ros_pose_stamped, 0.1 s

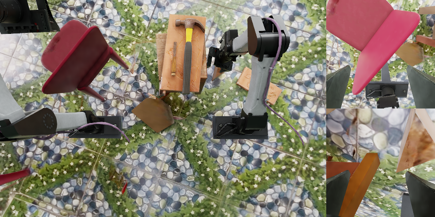R 321 -256 144, 9 21 -97, -17 -96 -22, 87. L 281 358 672, 48 0 -88, 2 -100 1, 87. Camera 4 -10 1161, 9 4 -100, 0 -100 -4
right_pose: {position: {x: 0.3210, y: -0.2563, z: 0.1440}, orientation: {x: -0.990, y: 0.088, z: -0.035, w: 0.109}}
right_gripper: {position: 0.0870}
left_pose: {position: {x: 0.2814, y: 0.3577, z: 0.6725}, orientation: {x: 0.969, y: 0.010, z: 0.247, w: 0.005}}
left_gripper: {position: 0.0870}

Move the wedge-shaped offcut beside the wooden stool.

right_pose: {position: {x: 0.3304, y: -0.2942, z: 0.1437}, orientation: {x: -0.992, y: 0.110, z: -0.032, w: 0.061}}
